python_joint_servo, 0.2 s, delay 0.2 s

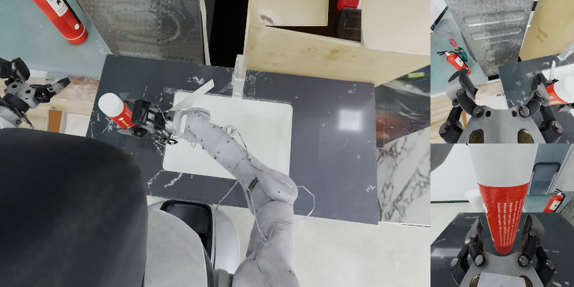R joints -37 -76 16 -67 -52 -37 -16, 395 186 264, 0 100 1, 100 0 0, 90. L joints 84 -85 -123 -128 51 -31 -62, 455 351 411, 94 -24 -24, -24 -97 1, 120. Camera 147 -145 1051, 24 3 -97, 12 -99 0
right.servo_j([-0.645, -1.326, 0.279, -1.164, -0.915, -0.651, -0.275])
right.gripper.move(0.090)
left.servo_j([1.459, -1.478, -2.155, -2.235, 0.885, -0.545, -1.085])
left.gripper.move(0.120)

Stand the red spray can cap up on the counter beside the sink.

right.servo_j([-0.651, -1.186, 0.297, -1.271, -0.886, -0.687, -0.270])
